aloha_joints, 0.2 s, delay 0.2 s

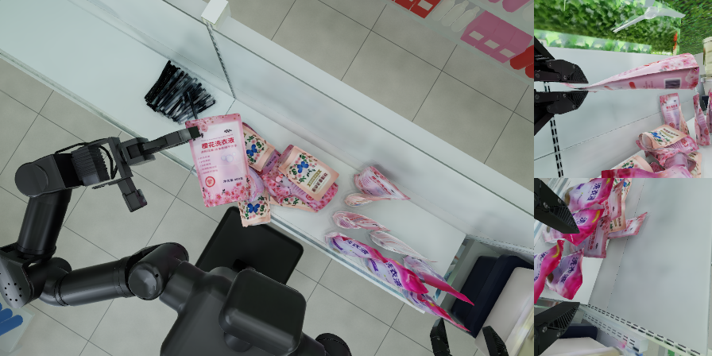R joints 52 -48 -116 -137 -76 80 48, 267 -444 264, 77 29 -57, 37 -93 3, 103. L joints 71 45 88 -126 -5 -50 -8, 313 322 304, 77 -64 -2, 10 15 -98, 12. Camera 265 93 989, 7 4 -100, 51 -86 0
[1.241, 0.792, 1.541, -2.206, -0.080, -0.875, -0.139, 0.11, 0.903, -0.842, -2.021, -2.396, -1.326, 1.398, 0.836, 1.00]

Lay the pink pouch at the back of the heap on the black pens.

[1.251, 0.760, 1.488, -2.183, -0.130, -0.820, -0.097, 0.00, 0.903, -0.842, -2.021, -2.396, -1.326, 1.398, 0.836, 1.00]
